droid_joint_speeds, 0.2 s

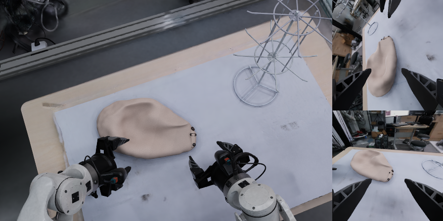R joints -125 -82 91 -122 3 31 6, 352 -194 109, 80 13 -59, 15 -99 -1, 82. L joints 73 -59 -51 -95 31 -3 -50, 423 5 105, 30 -65 -70, -77 27 -58, 75. Camera 101 10 1154, 36 -13 -93, -35 -94 0

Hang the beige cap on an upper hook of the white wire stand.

[0.00, 0.00, 0.00, 0.00, 0.00, 0.00, 0.00, 0.00, 0.03, 0.01, 0.01, 0.05, 0.02, -0.05, 0.06, 0.07]
